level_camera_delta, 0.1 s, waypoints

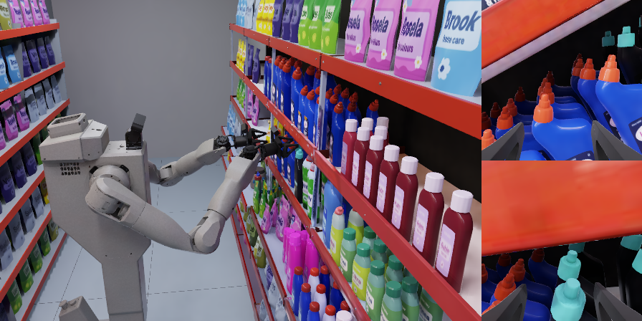R 241 591 1847, 94 -16 29, 32 21 -92, 58. L 121 619 2027, 98 -17 -5, 4 50 -87, 56. Base. Camera 811, 0 34 94, 100 0 0

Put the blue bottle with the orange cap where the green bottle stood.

R466504487499502501499 L500500500499500499502 B500500499
